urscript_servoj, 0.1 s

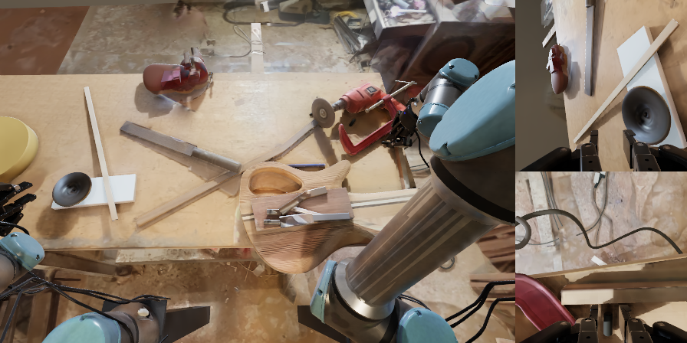R joints 59 -66 108 -132 -86 -113, 558 -473 18, 2 6 -100, -99 14 -2, 25. L joints 135 -91 149 -185 -134 -48, 320 552 166, 80 -18 -57, -56 13 -82, 30. Camera 77 1 757, 45 -2 -90, -1 -100 1
servoj([1.0259, -1.1470, 1.8908, -2.3096, -1.5073, -1.9771]) # right
rq_move(182) # right
servoj([2.3513, -1.5876, 2.5967, -3.2360, -2.3385, -0.8322]) # left
rq_move(168) # left

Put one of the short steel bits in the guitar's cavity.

servoj([1.0317, -1.1452, 1.9002, -2.3250, -1.5147, -1.9712]) # right
rq_move(255) # right
